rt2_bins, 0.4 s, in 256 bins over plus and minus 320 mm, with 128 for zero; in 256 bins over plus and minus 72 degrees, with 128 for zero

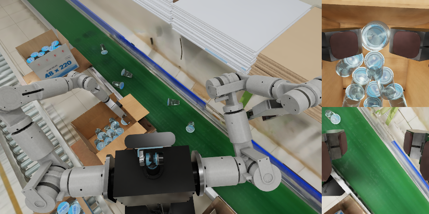R 260 -511 439, 30 -1 -95, -3 -100 0, 101. L 479 193 168, 14 -18 -97, -78 -63 0, 7. Camera -196 -26 1313, 54 -2 -84, -7 -100 -2

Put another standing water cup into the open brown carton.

0 128 128 128 128 128 128 0 128 128 112 128 128 129 254
